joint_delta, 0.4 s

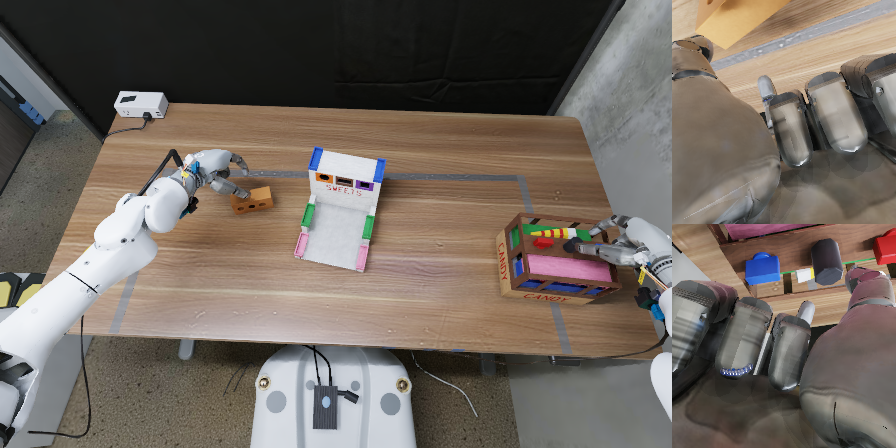R joints -86 -43 36 -126 -24 -35 36, 466 -508 196, 26 22 -94, -63 77 0, 37, tips -65 -141 230, -62 -187 231, -28 -145 132, -7 -147 129, 13 -153 122. L joints 23 59 48 -96 11 16 -14, 652 227 110, 6 -25 -97, 97 23 0, 50, tips -71 139 220, -72 199 220, -33 152 123, -12 153 120, 8 159 113. Camera 157 1 848, 46 0 -89, 1 -100 0

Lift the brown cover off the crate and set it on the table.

R506511462522491514465503t500500500i500500500 L500500500500500500500503t500501500i500499500
